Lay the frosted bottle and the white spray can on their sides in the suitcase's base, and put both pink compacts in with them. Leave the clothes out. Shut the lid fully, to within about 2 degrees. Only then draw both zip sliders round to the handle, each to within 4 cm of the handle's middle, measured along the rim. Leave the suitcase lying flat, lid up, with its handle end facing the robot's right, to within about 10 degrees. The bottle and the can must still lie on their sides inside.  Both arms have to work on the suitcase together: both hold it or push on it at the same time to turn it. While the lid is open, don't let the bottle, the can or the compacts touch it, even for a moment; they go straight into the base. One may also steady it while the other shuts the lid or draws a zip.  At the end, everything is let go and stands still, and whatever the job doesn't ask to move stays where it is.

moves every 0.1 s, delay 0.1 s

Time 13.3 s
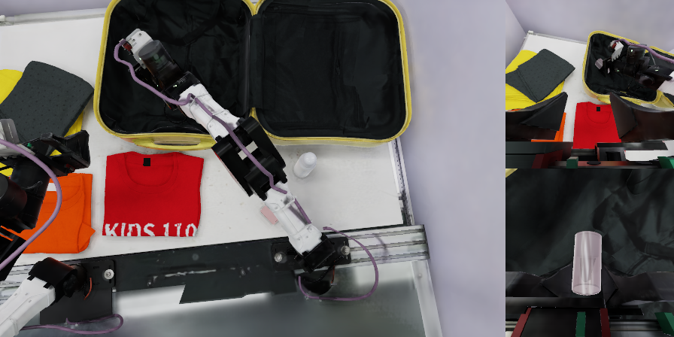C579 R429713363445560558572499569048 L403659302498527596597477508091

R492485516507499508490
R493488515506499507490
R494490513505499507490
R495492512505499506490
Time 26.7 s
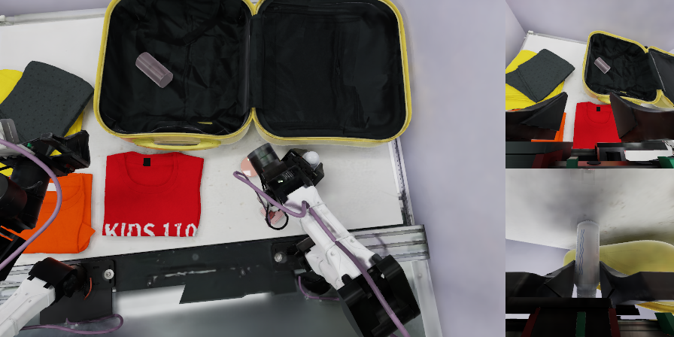C579 R536706298537585538428500569042 L403659302498527596597477508091

R492469479494503502490
R483457485497505508490
R478450493502507513490
R475449498505510518490
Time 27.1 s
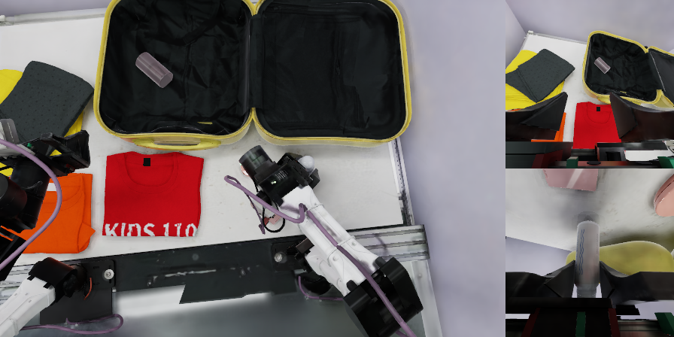C579 R531701293532589532429501570042 L403659302498527596597477508091

R473452498505512521490
R473454499504514522490
R472455501503515523490
R471456506503515523490
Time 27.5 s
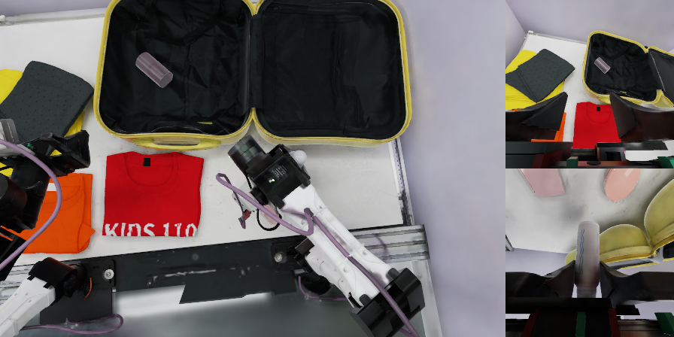C579 R520688294516593532438484577042 L403659302498527596597477508091

R471458509502515523490
R470460515503516523490
R470461520503517524490
R470465526504517523490
